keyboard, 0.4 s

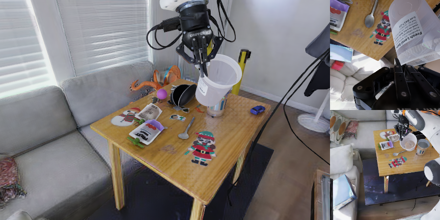R 107 186 501, 21 92 -34, 98 -20 7, 6. Camera 429, 0 52 85, 100 -1 0

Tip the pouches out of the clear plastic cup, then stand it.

> d13 f40 s3 k13 q2 l4 x6
